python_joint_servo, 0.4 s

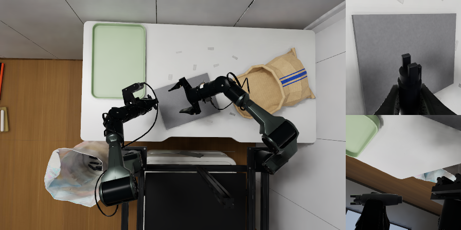R joints 40 120 -87 56 54 62, 260 118 172, -19 73 -66, -83 -48 -29, 99. L joints 14 75 -31 -53 49 28, 250 227 163, 35 -53 -77, 25 -74 62, 15. Camera 160 190 1116, 4 -6 -100, 2 -100 6
right.servo_j([0.702, 2.100, -1.522, 0.981, 0.947, 1.086])
right.gripper.move(0.099)
left.servo_j([0.249, 1.311, -0.542, -0.932, 0.854, 0.489])
left.gripper.move(0.015)

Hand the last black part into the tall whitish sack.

right.servo_j([0.664, 2.080, -1.483, 0.981, 0.967, 1.038])
right.gripper.move(0.100)
left.servo_j([0.522, 1.348, -0.602, -0.755, 0.969, 0.484])
left.gripper.move(0.000)
